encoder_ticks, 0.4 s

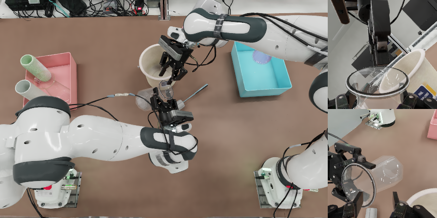R joints 14 23 29 -102 34 116 -99, 384 -3 258, -45 47 -76, 80 59 -11, 52. L joints -79 35 -7 -113 89 82 -102, 338 16 232, 98 20 3, 16 -69 -71, 70. Camera -62 -14 1057, 35 2 -94, 0 -100 -2
2211,2305,2375,889,2439,3372,916,52,1155,2442,1970,767,3057,2981,882,70

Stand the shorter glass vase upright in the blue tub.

2211,2307,2388,874,2475,3393,909,52,1165,2429,1962,756,3057,2994,891,29
